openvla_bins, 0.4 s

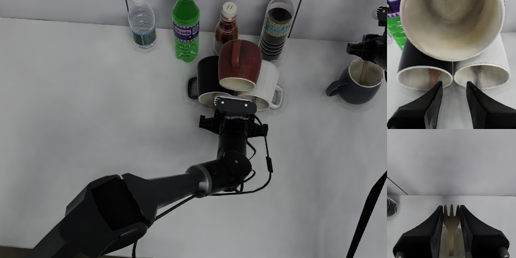R 387 -190 963, 3 -42 90, 100 5 -1, 24. L 93 -48 1003, 11 -58 81, 99 14 -4, 35. Camera 948, 0 -40 -92

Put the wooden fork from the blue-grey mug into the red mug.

65 139 94 110 93 155 0 118 183 52 133 100 182 91
